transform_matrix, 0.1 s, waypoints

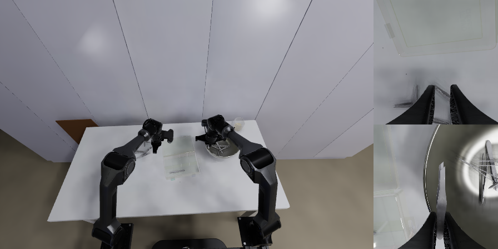R 402 -136 116, 8 6 -99, 0 -100 -6, 7. L 437 156 86, 17 11 -98, -98 8 -16, 14. Camera -85 -7 913, 62 -1 -78, -4 -100 -1
right matrix: 0.997 0.002 0.081 0.402 -0.003 -0.998 0.061 -0.136 0.081 -0.061 -0.995 0.116; gripper: 0.007
left matrix: -0.060 -0.984 0.169 0.437 -0.991 0.080 0.112 0.156 -0.123 -0.161 -0.979 0.086; gripper: 0.014

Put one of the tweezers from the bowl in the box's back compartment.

right matrix: 0.980 0.166 0.109 0.400 0.164 -0.986 0.030 -0.126 0.112 -0.012 -0.994 0.125; gripper: 0.000
left matrix: -0.059 -0.985 0.163 0.459 -0.987 0.081 0.136 0.178 -0.147 -0.153 -0.977 0.088; gripper: 0.013
